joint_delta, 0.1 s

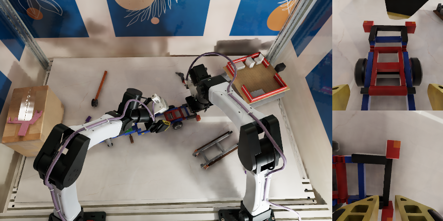R joints 20 119 97 -54 1 0, 427 -146 76, 23 8 -97, 35 -94 1, 16. L joints -28 114 66 7 34 26, 390 -14 81, 28 -79 -54, -94 -34 0, 79. Camera -37 -10 905, 48 -1 -88, -2 -100 0

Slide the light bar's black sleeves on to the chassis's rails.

R499500495505498500499 L506471495480500501501
